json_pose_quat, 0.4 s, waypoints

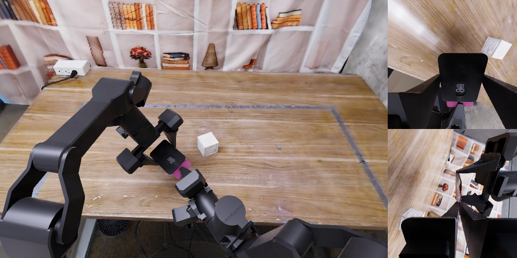R 378 59 126, 83 56 0, -19 27 95, 0. L 428 116 130, 7 -38 -92, 67 -67 33, 60. Camera 50 28 644, 68 1 -73, 2 -100 0
{"right": {"position": [0.378, 0.059, 0.126], "rotation": [0.431, 0.223, 0.669, 0.562], "gripper": 0.000}, "left": {"position": [0.428, 0.116, 0.130], "rotation": [0.194, 0.913, 0.358, -0.037], "gripper": 0.060}}

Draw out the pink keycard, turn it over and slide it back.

{"right": {"position": [0.378, 0.060, 0.127], "rotation": [0.435, 0.223, 0.667, 0.563], "gripper": 0.025}, "left": {"position": [0.428, 0.115, 0.130], "rotation": [0.195, 0.913, 0.357, -0.040], "gripper": 0.020}}
